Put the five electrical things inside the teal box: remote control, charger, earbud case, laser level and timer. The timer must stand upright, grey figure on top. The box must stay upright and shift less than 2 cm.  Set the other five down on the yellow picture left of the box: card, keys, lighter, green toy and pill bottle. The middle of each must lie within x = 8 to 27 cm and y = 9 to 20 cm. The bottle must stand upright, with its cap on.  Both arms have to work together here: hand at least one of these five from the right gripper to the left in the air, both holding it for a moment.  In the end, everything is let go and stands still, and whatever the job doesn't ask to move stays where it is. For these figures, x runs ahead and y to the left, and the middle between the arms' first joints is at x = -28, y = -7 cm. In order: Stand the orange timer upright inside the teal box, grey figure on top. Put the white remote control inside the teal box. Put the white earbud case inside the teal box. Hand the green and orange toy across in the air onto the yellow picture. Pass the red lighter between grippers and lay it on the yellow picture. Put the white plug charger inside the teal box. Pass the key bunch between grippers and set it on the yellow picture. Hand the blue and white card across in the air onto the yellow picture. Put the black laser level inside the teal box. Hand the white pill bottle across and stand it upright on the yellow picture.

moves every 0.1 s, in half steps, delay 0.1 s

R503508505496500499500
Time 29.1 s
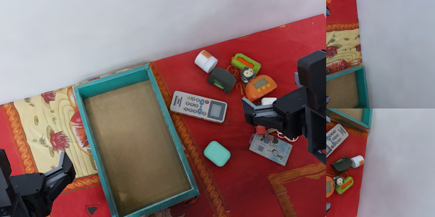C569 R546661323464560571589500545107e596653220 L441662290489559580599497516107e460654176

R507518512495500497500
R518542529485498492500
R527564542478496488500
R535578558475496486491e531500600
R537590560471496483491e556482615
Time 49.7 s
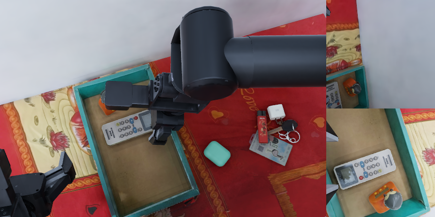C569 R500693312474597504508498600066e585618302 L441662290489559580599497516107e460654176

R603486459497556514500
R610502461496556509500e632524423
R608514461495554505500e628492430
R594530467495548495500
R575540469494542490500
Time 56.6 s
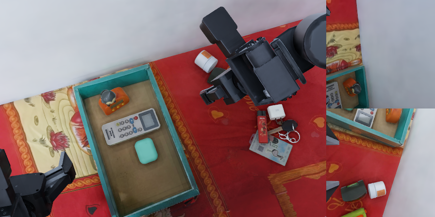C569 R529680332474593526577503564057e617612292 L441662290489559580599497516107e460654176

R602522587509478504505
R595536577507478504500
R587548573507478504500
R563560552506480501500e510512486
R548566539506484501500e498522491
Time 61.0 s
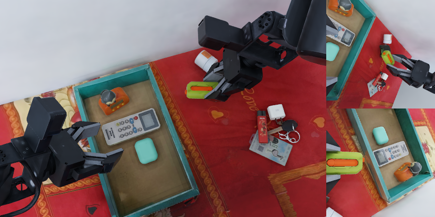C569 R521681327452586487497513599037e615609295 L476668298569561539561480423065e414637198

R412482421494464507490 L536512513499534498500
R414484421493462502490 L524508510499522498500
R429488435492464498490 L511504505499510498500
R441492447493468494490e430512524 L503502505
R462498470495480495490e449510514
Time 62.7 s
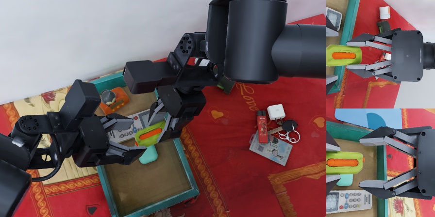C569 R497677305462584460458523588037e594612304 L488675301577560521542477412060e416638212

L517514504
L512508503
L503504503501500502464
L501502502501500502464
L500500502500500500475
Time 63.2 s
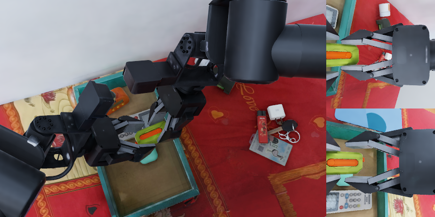C569 R497677305463584460458523588037e594612304 L491677302577560521542478412037e418640213

L500500500500500500488
L500500500500500500488
L500500500500500500488
R500500500500500502504
hold
R500500498500500500514
R500498500500500500510
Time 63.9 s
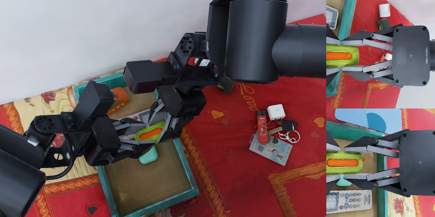C569 R497677305462584460458523588038e595612304 L491677302577560521542478412037e418640213

R505490503500500500514 L498498500
R507482506500500500508 L496496499
R515466516501504502505 L483490496500496500490
R521454522501508502500 L469484492500492500490
R533452525505522505500 L446488485503476505490
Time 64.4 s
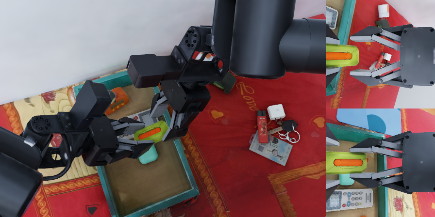C569 R499673306461584461460523589053e597611303 L489675301577559522543478412037e417639211

R536454521506534508500 L433490478506464508490
R551472512505546505500 L424496465506454508490
R558484508505552503500 L419500460506448508490
R568500500502552499500 L419514453506446508490
R572508499501554496500 L421522452506446508490
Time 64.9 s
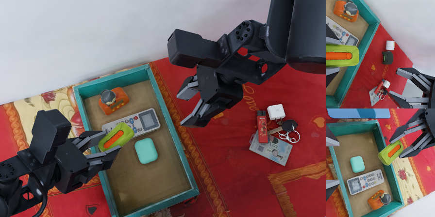C569 R511665311448584484495516599053e612611296 L471673296559561553574487434037e417638189

R573516497499554494500 L431538454506446508490
R573522497499554494500 L436548458506446508490
R571526495499554494500 L448566467505446505490
R571530495499554494500 L458578477505448505490
R568536492499554494500 L476592490503460503490
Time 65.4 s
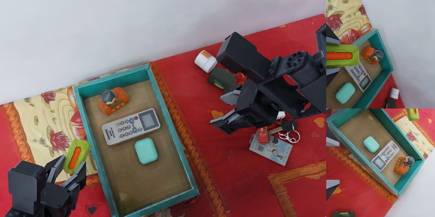C569 R528670312451586511544513589053e626615281 L453683289520558579597498476037e432638165

R569540488501554496500 L488596499502470500490
R567542486501554496495 L494588509500484500490
R568546484499552496495 L498574516
R562548482499552496495 L496552516
R563550485499554494500 L501540513
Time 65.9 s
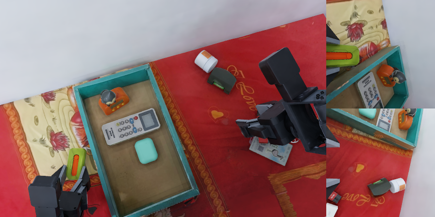C569 R545679312465587536582510556049e639608267 L450704291505557582600500494037e444644164

R556554483499554496500 L502524511
R551558484498552493500 L501514506
R536558486496550491500e485576451 L499504504
R529556493496548491500e472592448
R515540496497536495500
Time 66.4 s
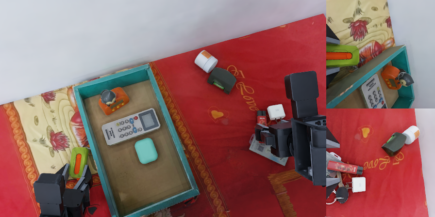C569 R558691311492588547599502512048e639614259 L450708292505557582600500494037e445646167

R509526498499522496500
R504512501500510498500
R498504500
hold
hold
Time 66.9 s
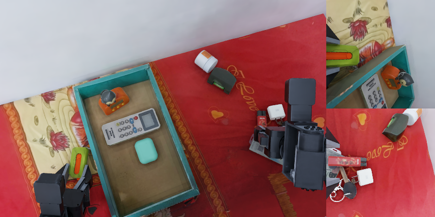C569 R559696311501588547600500498048e635624254 L450708292505557582600500494037e445647167

R500506502504502499500 L500500498500500500516
R500512502508502500500 L500500498500500500516
R496528499510502500500 L500500498500500500513
R496540499515502499500
R497548497510502500500 L501494496
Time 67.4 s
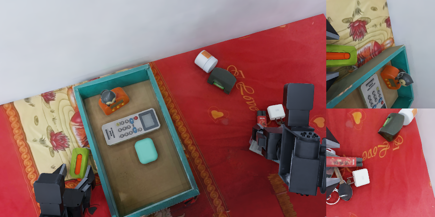C569 R558700313502583556600500497048e633627251 L450708293505557582600500494051e444646166

R499548496504502499500 L499488494
R501538502 L497466485
R500528502 L495448476
R501516504 L495430470
R500510502 L496422466
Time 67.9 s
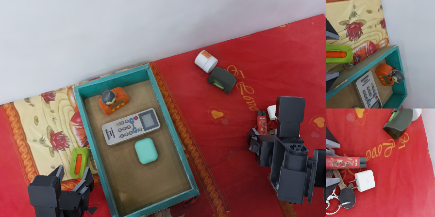C569 R558708313502582558600500496048e630632248 L450700290505557582600499494051e444644163

R500504502500500500488 L496436474
R500500500500500500488 L496458483
R500500500500500500465 L497482489
R500502500500500500471 L499496494
R500502500500500500482 L499502496
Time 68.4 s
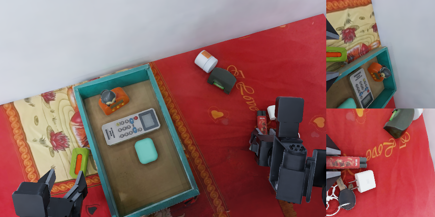C569 R558709313503582558600500496020e630633248 L450688286505557582600499494051e442639157

R500502500500500502490
R500500498500500502490
R502500499498500500490
hold
R500492498 L504498501498506501500
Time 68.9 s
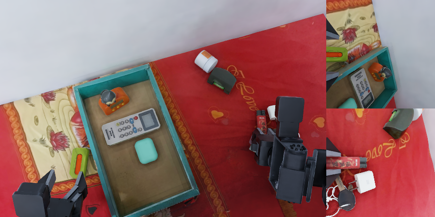C569 R558709314502582558600500496020e630632248 L450688285505557582600499494051e441639158

R500484498 L509496506498514501500
R492460498502490500490 L519486517500530502500
R486440499502482500490 L523480522500542502500
R465428493504470501490 L524476527501550504500
R444422493503458503490 L525476531501552504500
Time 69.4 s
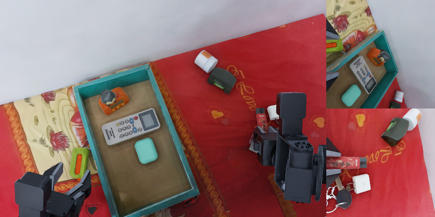C569 R556700312497582557600500505020e633628251 L455686288525558577595500470051e431637163

R421426487503452503490 L525476531499552504500
R410430488505450503490e490500533 L525474533499552504500
R397442483505448505490 L525472533501554504500
R394446487507448504490 L525472533501552504500
R391454484505448503490 L525474533501552504500
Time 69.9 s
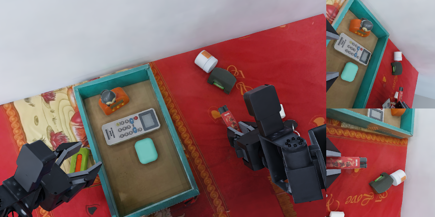C569 R535685308471580552588501548020e631626260 L463680294557560556570501428051e414633181

R387458483505448505490 L525474533501552504500
R391466484505450505490 L525474533501552504496
R395474485505452503490 L528474536501552502500
R412480489506462501490e430530543 L536472538508550502495
R424484490504468501490e436524534 L538472538512550503500
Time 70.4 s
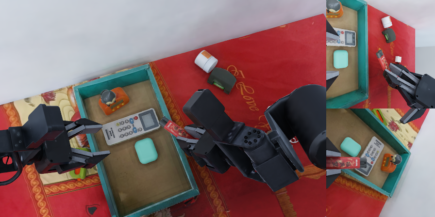C569 R508677302448578536558500581020e617634273 L471674300575562523528502404048e411633204

R450492492501478502490 L543476535511550505500
R470496497501488502490 L545478536513548507500
R490500500 L543482527506550508500
R496500499 L536488521498550508500
L529494517490548506500
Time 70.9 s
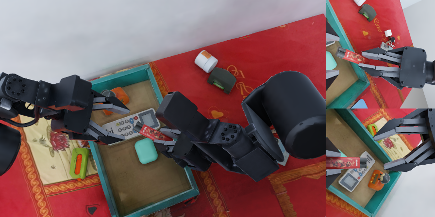C569 R499676301443576530546500589020e609637277 L481670306576565492483508402046e417635227

L524496512487544503500
L516498510489530502500
L512498509494520501500e510468550
L505498503496510499500e495472528
L497502503
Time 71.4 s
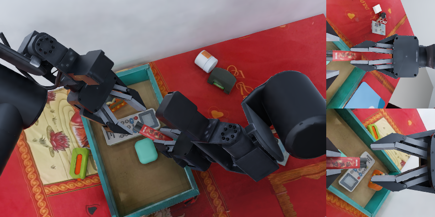C569 R499676301443576530546500589020e609637278 L486669307569564465455500411046e425631245

L496502501
hold
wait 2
L504504499
L509508496
L519518490
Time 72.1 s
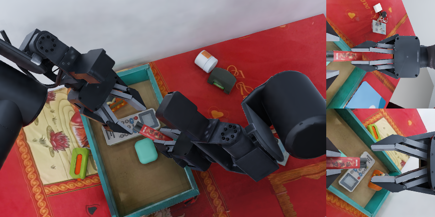C569 R499676301443576530546500589020e609637277 L486669308568564465454500411046e425629246

L527526484e492494498
L529528482e490490500
L518524484
L515514491
L510510494
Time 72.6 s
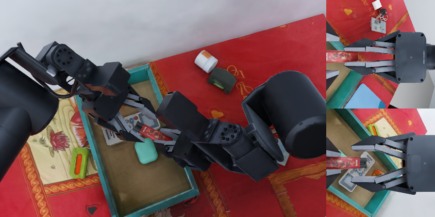C569 R499676301443576530546500589020e609637277 L492675305568564465454500411046e424629245

L505506495500500502463
L505504497500500500463e491488504
L505502497500500500474e493488504
L498502500500500502490
L498500501500500500490
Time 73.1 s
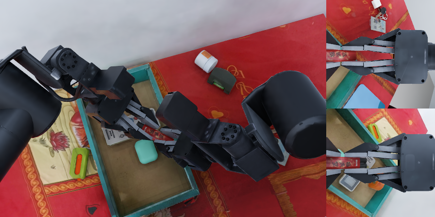C569 R499676301443577530546500589020e609637277 L493676304568564465454500411021e423628246

L498500501500500500490
hold
R500498500500500500506
hold
R500498500500500500514
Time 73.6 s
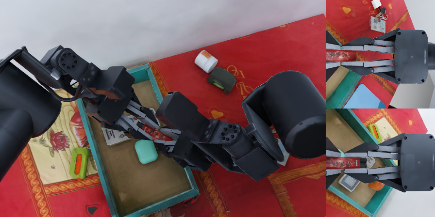C569 R499676301443577530546500589020e609637278 L493676304568564465454500411021e423628246

R500498498500498500511
R507490496500498500515 L498498501
R514480495500500500508 L496496501e492484506
R531466493500504498505 L486488507504496501490e482480500
R546458491499506498500 L473486510506492501490
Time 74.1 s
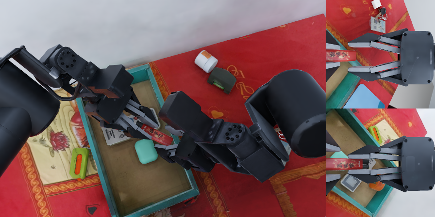C569 R501673300443577529546501589037e611635277 L492675304569564465455500411021e422627245

R572472507495518497500 L462486511512478501490
R591488524491528496500 L456490512516464502490
R608514539488534497506 L441498506515454499490
R616530549488538499506 L436504503515450497490
R622546550484540496510e577438445 L412514499504448493490
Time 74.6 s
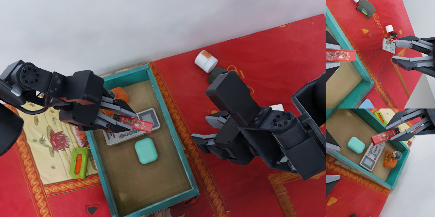C569 R521670305451580534564507577040e626625272 L480673309574567495483511402021e410623233

R620552550485542494507e559442453 L400520496495450488490
R617558551483544492509 L385534499488452489490
R617560551482542489506 L381540500484456490490
R609562551481542485508 L382546502488452491490
R603564550480542479505 L390546502494448492490
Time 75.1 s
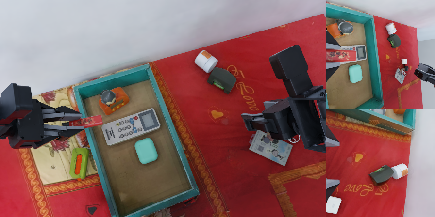C569 R553685319472589536590510543054e638613264 L450680310575561528532504405021e402620214

R580560542479538478500e476546505 L398554498495446495490
R561554536479532478500e466556512 L403558499499446496490e502510451
R533536526484522488500 L417566502499446496490e510522459
R516522518491514494500 L427574505499444496490
R506510508497506495500 L453574507499454496490
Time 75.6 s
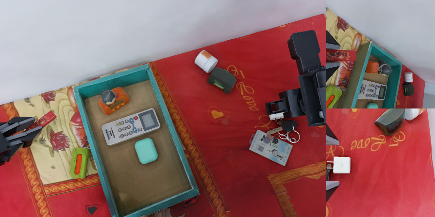C569 R567696326494596527598501519057e634620265 L428693312557558558570502429021e402622205

R500504502 L475574508499462496490
L493556511499476496490
L504542507499488498490
L504526507
L507516504
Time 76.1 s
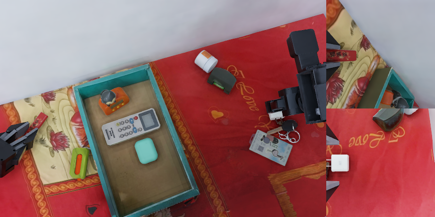C569 R568697327496596526599500517057e633621266 L422706315542558570585500448021e406628204

L504508501
L504502501
hold
L504500501
L504500501
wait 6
R500510500 L502500500500500500517
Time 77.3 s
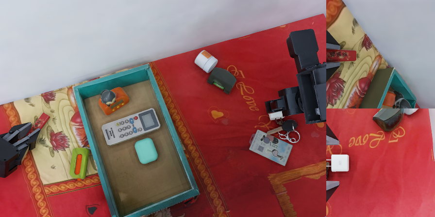C569 R567697327496596526599500517057e632622266 L422708315542558570586500448021e407630205

R500518500 L500500500500500500517
R500536502 L500500500500500500513
R501550504500502502500
R500548502 L499492498
R500540502 L499486496
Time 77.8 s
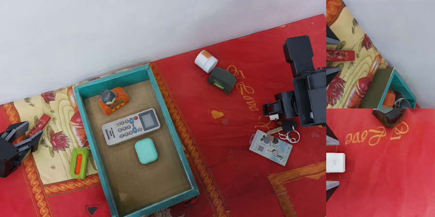C569 R568705327496596526599500517057e631625265 L423708315542558570586500448036e407629204

R500526502 L491464487
R500514502 L484448480
R500504502500500500491 L479430474
R498500500500500500491 L482422471
R500500500500500500466 L487440478
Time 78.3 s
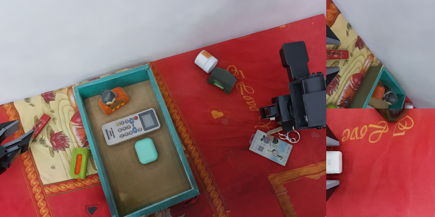C569 R568710328496597526599500516052e629627265 L421695312543557570586499448036e402621199

R500500500500500500471 L491460485
R500500500500500500481 L497484489
R500500500500500500488 L495496495
R498500500500500500488 L497502497
R498500500500500500488
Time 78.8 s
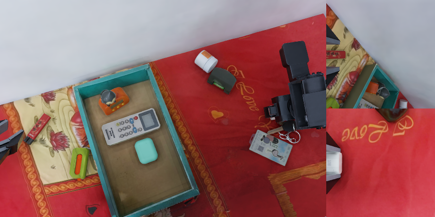C569 R568710328496597526599500516034e629627265 L419688309543557570585500448036e398614196

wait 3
R500490500
R498478500
R484450496501490502490
R473428493503480503490
R442420486507468504490
R417424476507462506490
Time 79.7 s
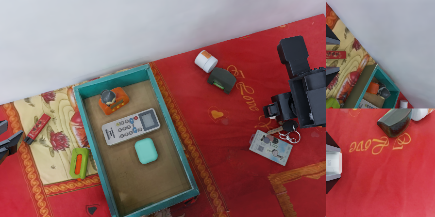C569 R562698325492596526596501529034e629625268 L419688309542558570586500448036e398614196

R392440463506458510490
R380454460506456508490
R373470457503456505490
R368476458501456504490
R370486458501458502490e402544548
